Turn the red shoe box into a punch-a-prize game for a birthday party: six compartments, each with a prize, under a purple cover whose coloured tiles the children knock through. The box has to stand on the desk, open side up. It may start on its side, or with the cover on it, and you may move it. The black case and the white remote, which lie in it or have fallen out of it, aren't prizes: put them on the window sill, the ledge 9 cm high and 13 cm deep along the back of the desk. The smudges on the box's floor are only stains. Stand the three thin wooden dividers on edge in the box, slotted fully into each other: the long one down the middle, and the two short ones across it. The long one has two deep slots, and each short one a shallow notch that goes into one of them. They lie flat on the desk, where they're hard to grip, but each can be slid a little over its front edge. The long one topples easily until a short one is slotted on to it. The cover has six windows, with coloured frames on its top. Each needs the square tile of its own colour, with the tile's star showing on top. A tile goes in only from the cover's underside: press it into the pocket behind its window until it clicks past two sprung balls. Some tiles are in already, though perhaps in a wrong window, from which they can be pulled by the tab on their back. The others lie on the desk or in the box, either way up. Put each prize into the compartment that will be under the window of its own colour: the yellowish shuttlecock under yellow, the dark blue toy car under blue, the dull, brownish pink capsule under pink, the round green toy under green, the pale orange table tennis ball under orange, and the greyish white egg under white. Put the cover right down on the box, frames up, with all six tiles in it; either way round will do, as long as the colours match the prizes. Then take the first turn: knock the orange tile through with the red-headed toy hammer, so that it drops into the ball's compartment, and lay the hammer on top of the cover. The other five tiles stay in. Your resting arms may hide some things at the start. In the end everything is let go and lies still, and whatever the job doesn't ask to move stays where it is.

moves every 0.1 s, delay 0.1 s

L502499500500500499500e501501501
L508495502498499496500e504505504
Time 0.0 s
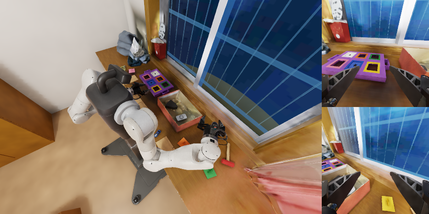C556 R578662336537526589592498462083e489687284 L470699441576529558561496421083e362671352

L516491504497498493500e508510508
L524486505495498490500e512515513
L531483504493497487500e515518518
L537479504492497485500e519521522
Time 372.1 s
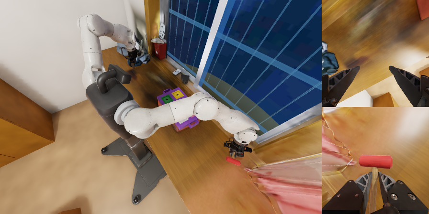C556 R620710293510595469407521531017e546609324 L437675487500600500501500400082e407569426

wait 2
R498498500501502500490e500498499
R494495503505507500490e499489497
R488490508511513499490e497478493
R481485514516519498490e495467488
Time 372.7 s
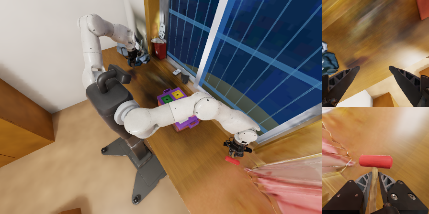C556 R618708295508597476411518541017e545604322 L437675487500600500501500400082e407569426

R475481521520523499490e491459484
R469479530524526501490e488456479
R464476538527527503490e484455474
R459473545529527505490e480455470
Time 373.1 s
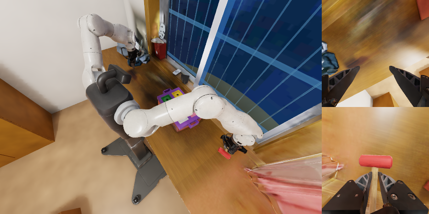C556 R606700307504600506432498573017e541589314 L437675487500600500501500400082e407569426

R456470551529526508490e477458467
R454468555528523510490e475464465
R454466556527519510490e475470465
R456465552525515511490e476476468
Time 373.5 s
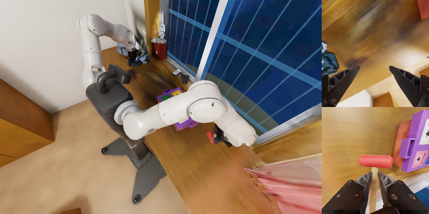C556 R591690325500592539459464584017e534576303 L437675487500600500501500400082e407569426

R462468544521511510490e479483472
R471475533515507508490e484488479
R481484520509504505490e490493487
R492493509504502502490e495497494
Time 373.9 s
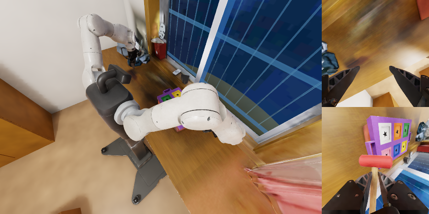C556 R577679341497579562476440576017e527570294 L437675487500600500501500400082e407569426

R497498502
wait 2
R498500501
R498500501
hold
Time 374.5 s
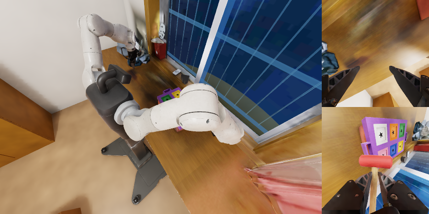C556 R576677342497577563478438575017e526569292 L437675487500600500501500400082e407569426

R497502508501500500490e501501499
R489507527505502501490e504505495
R476511551509503503490e508510491
R461511567511505506490e510515488
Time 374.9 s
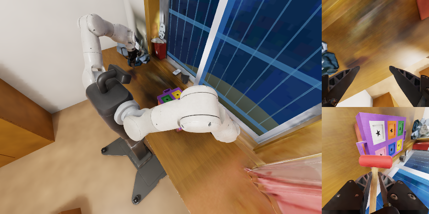C556 R573680352499573568481433572017e527572290 L437675487500600500501500400082e407569426

R450507574510507508490e511518486
R440502570508508511490e511519484
R434496559506507514490e510520485
R435493544502505514490e508518487
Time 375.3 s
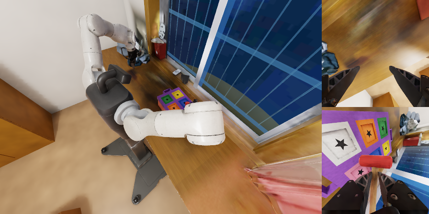C556 R555682376499566575498425566017e531578285 L437675487500600500501500400082e407569426

R445492529500503512490e506514490
R464493516500501508490e503509494
R484497506500500503490e501504497
R496499502
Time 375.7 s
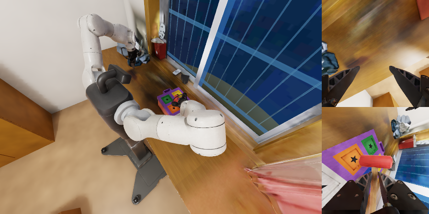C556 R537680386493565575511425566017e533583281 L437675487500600500501500400082e407569426

hold
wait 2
R500506498
R501512497
R502515496
